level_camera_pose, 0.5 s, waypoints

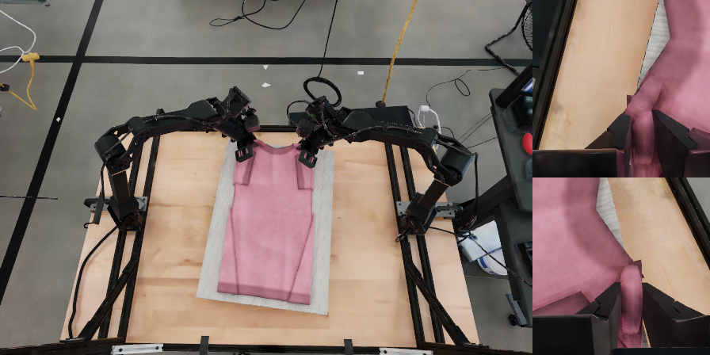R 109 920 524, -53 83 18, 33 0 94, 12. L -41 923 539, 56 83 8, 15 -1 -99, 12. Camera 1046, 0 91 41, 100 0 0
R527730381447583518533500594012 L490731385556583508515499401012

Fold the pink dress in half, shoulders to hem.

R529722391442579521532499595000 L491722395561579509514500401000
